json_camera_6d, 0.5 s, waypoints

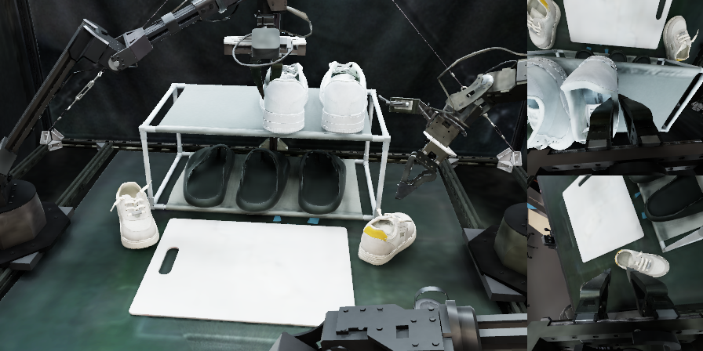R 239 30 883, -58 76 30, 33 -11 94, 30. L 4 -159 991, -2 88 48, -100 0 -5, 5. Camera 582, 1 -88 -48
{"right": {"position": [0.239, 0.030, 0.883], "rotation": [-0.744, -0.641, 0.188, 0.333, -0.111, 0.936], "gripper": 0.030}, "left": {"position": [0.004, -0.159, 0.991], "rotation": [0.043, 0.481, -0.876, -0.999, 0.005, -0.047], "gripper": 0.005}}

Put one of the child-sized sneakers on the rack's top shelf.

{"right": {"position": [0.241, 0.046, 0.883], "rotation": [-0.756, -0.634, 0.165, 0.298, -0.108, 0.948], "gripper": 0.030}, "left": {"position": [0.002, -0.163, 0.996], "rotation": [0.052, 0.482, -0.875, -0.999, 0.011, -0.053], "gripper": 0.024}}
